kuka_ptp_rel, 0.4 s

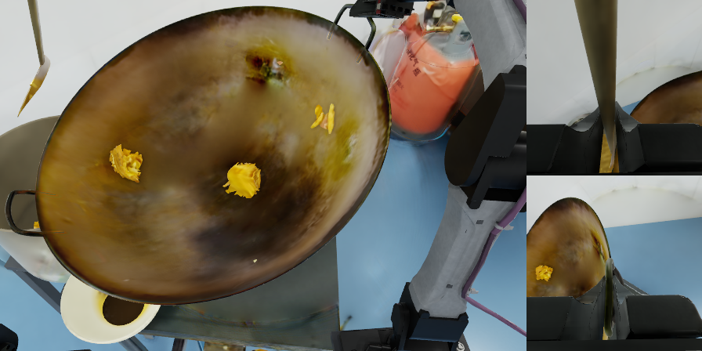R joints -8 108 117 -40 -37 2, 505 -276 1098, 76 50 -41, 38 -86 -34, 8. L joints -18 90 107 -21 -23 13, 463 234 1222, 99 7 -8, 5 -96 -26, 12. Camera -142 -40 1418, 63 -8 -77, -8 -100 4

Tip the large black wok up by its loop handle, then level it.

R: PTP_REL {A1 -0.05, A2 0.08, A3 0.03, A4 -0.04, A5 -0.15, A6 0.18}
R: GRIP(0.0)
L: PTP_REL {A1 -0.19, A2 0.10, A3 0.01, A4 -0.02, A5 -0.36, A6 0.45}
L: GRIP(0.0)
